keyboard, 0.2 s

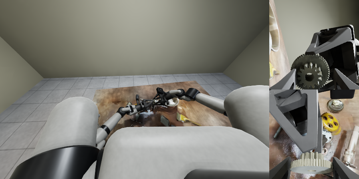R 160 513 365, -76 65 0, -1 0 100, 48. L 136 521 363, 93 -18 32, -13 -98 -18, 44. Base. Camera 679, 0 72 70, 100 0 0

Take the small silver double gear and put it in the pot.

R> a2 r2 s1 x13 L> a14 r1 s5 i1 l1 z2
